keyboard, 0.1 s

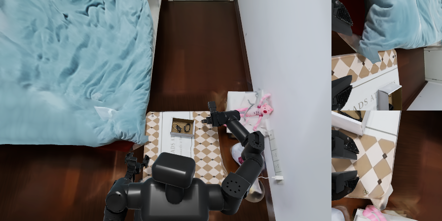R 306 1374 527, -8 95 32, 99 3 16, 24. L -192 1298 265, 14 58 80, 98 0 -17, 82. Camera 1445, -1 91 41, 100 1 0

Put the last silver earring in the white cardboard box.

R> d10 f5 w3 q1
